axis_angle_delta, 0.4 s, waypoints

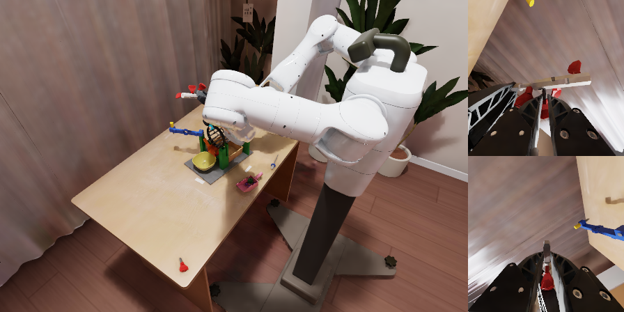R 583 27 278, 88 46 -6, -32 51 -80, 10. L 574 64 323, 95 -30 9, 18 76 62, 10. Camera -54 745 856, 41 -59 -69, -82 -57 0

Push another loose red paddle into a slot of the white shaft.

right position: 0.0 0.0 -0.1; rotation: 0.94 -0.32 -0.11 0.7; gripper: 0.0
left position: -0.3 0.0 0.3; rotation: 0.55 0.77 0.33 0.8; gripper: 0.0
